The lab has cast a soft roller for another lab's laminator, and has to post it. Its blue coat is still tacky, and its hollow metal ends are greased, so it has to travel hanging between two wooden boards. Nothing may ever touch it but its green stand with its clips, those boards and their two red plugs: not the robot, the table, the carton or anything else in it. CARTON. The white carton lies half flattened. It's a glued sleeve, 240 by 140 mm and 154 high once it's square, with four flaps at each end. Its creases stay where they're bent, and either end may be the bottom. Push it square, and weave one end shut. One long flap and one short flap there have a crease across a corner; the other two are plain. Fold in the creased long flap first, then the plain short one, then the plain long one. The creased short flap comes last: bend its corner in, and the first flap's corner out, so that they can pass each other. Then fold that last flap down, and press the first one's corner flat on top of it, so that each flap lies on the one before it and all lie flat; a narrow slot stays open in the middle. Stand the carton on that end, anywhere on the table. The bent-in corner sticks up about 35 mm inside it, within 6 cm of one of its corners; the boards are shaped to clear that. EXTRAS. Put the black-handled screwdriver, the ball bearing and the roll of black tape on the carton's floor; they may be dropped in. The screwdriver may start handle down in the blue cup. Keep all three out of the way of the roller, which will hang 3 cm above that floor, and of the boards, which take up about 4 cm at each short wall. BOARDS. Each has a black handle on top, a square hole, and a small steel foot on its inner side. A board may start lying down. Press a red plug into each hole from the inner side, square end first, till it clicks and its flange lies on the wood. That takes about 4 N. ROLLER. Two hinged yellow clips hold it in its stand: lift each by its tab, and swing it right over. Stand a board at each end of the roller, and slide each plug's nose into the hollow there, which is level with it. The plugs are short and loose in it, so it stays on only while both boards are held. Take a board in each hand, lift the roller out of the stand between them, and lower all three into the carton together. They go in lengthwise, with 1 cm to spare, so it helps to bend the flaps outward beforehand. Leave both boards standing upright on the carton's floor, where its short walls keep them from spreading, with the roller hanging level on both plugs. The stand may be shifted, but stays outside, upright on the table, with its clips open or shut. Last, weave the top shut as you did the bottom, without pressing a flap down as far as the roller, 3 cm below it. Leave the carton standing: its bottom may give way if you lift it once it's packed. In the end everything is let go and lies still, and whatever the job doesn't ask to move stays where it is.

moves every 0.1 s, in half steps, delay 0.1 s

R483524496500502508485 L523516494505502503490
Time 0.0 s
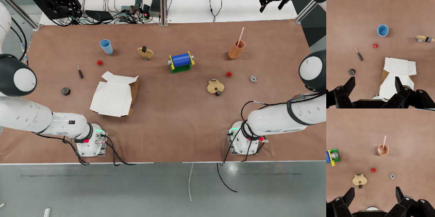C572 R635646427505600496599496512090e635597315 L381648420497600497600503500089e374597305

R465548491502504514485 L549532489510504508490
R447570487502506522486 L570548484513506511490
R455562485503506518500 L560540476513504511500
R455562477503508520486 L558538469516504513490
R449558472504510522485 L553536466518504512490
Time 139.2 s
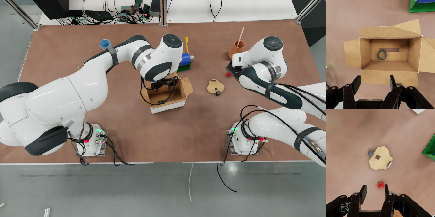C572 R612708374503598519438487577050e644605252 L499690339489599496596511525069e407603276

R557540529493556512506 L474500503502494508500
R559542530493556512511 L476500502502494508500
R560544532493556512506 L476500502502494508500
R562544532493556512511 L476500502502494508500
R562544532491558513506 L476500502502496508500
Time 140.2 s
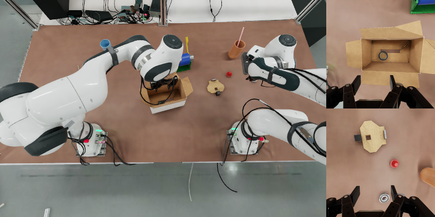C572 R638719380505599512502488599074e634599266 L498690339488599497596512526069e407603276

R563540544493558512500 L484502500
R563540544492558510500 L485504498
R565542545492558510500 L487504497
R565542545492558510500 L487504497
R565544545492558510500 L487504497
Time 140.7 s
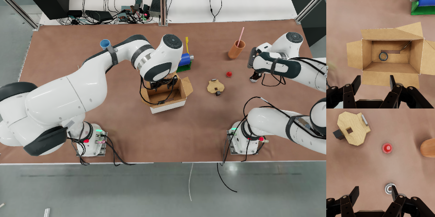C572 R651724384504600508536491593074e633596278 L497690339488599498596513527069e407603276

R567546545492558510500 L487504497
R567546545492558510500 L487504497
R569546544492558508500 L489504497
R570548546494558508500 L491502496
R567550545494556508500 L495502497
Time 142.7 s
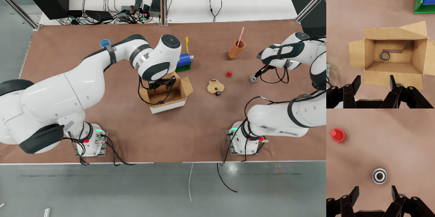C572 R673740392501600500583499555074e642596310 L496690339487599496595514527069e405602277

R505520513499506502500
R505520513499506502500
R503520514499506502500
R503520514499506502500
R503520514499506502500
R503520514499506502500
R503520514499506502500
R503520512
R502516510
R500510506
R497504505
R497498503
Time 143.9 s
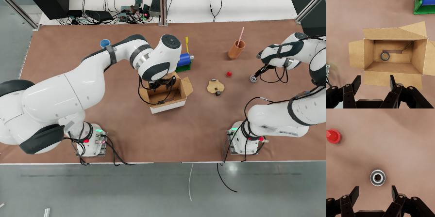C572 R674743394500600499584500554074e643597313 L495691339487599497595514527069e405602277

R494496501
R494498501
R494498500
R494498500
R494498500
R494498500
R494498500
R496498499
R496498499
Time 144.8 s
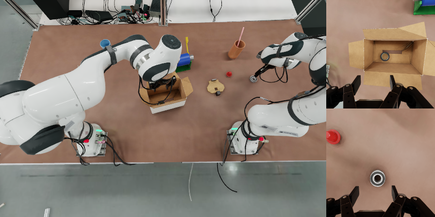C572 R674743394500600500585500553074e643597313 L496691339487599497595514528069e406602277

hold
hold
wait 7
R502528500
R504554499
R504568499
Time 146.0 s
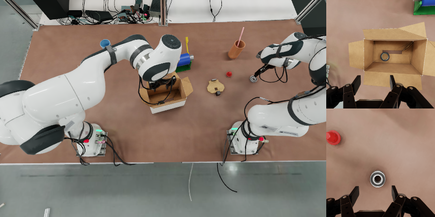C572 R674744395500600501585499553074e644598315 L496691339487599497595514528069e406602277

R503580497
R501576498
R502566500
R502554500
R502542501
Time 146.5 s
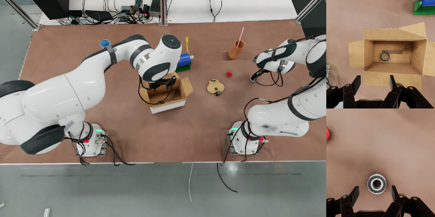C572 R674756394500600500585500553074e646601322 L496691339487599497595514528069e406602277

R503530503
R501524506
R501524506
R502526508
R502530508
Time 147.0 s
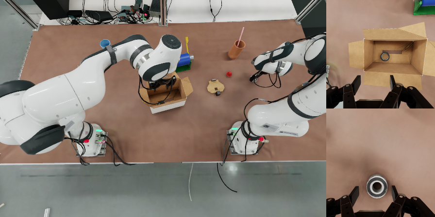C572 R674759393500600500585500552074e647603326 L496691339487599497595514528069e406602277

R503530505
R504524507
R504518507
R502512508
R502510508
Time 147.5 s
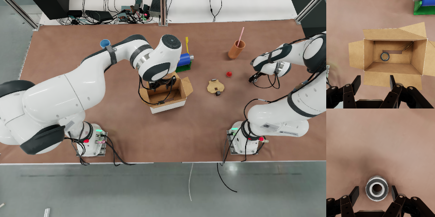C572 R674762393500600500585500552074e648604328 L496691339487599497595514528069e406602277

R502510508498496500460
R502510508498496500460
R504510507498496500460
R503510505498496500460
R503510505498496500460
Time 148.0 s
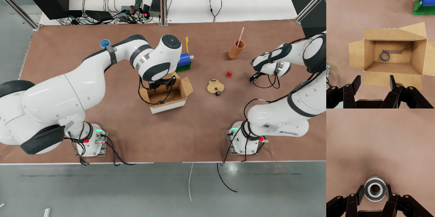C572 R674761394500600500585499552054e648604328 L496690339487599497595514528069e406602277

R503510505498496500460
R503510505498496500460
R503510505
R503510505
R503510503
R503510503
R503510503
R502510501
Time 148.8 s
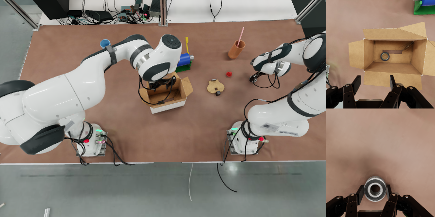C572 R674761394500600500585499553054e648604328 L496690339487599497595514527069e405602277

R502510501
R502510501
R502510501
R502510501
R502510501
R502510501
R502510501
R502510500
R502510500
R502510500
R502510500
R500486498498496500490 L471498509
R496464499498494500490 L443494519
R493440498498492500490 L416492528500500498500
R495438495498492500490 L423498520
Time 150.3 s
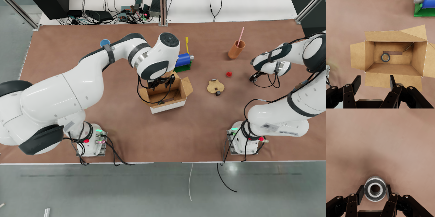C572 R674761395500600500584500554054e648603327 L491688342487599498595513529069e403601276

R480426487498484500490 L418508517
R465422476498474500490 L416516519500504498500
R451420469498468499490 L406516526
R455432468498472499490 L423514522
R448436460498470499490 L420510525508500498500
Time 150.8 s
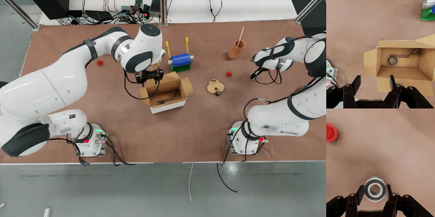C572 R669752396499600498577502564054e645600321 L477687346490599493596512527069e395599273

R445438454498468499490 L413506524510498498500
R440436451497464497490 L400506528512498497500
R454444456499472496490 L413506522510498499500
R451442455499470496490 L408506521510498499500
R453440452497468497490 L406508520510498499500
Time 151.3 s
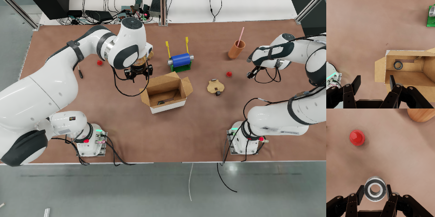C572 R659745393499600497565503576054e640597313 L465685352492600495596509527069e393600266

R448438451497464497490 L398508522508498498500
R460444457499472496490 L413510516506498499500
R457444455499470496490 L411510517
R455442454499468496490 L407510516506500499500
R448440451497464497490 L399510518
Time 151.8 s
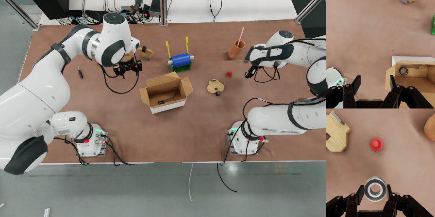C572 R650739390499600495549505587054e637595304 L451683357493600497596507527069e391602259

R460448457499472496490 L414510512e476508463
R457446455499472496490 L412510512504498499500e475508465
R456446456499470496490 L408510513
R451444453499466496490 L395510519504500499500
R460452457499474496490 L409514515
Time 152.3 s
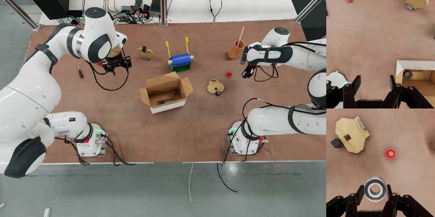C572 R641732387501600492532507595054e635594296 L438682362497600497596504528069e389603256

R453450454500470498490 L431516505505500505500
R444448450500464498490 L456520497504500507500
R446450452500466498490 L469520493504500509500
R436448450500464498490 L472520495504500509500
R431448448498462500490 L472522495504500509500
